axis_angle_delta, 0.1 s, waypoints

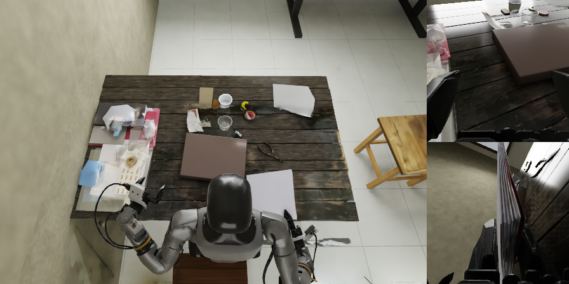R 83 -234 79, 95 30 11, 20 -29 -94, 16. L 163 281 152, 89 -36 -28, -36 -93 4, 82. Camera -144 48 1091, 46 1 -89, 3 -100 1

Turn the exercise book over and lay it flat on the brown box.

right position: 2.1 0.1 2.3; rotation: -0.86 -0.36 0.37 12.3; gripper: 0.0
left position: 0.0 0.0 0.0; rotation: 0.68 -0.67 -0.29 0.1
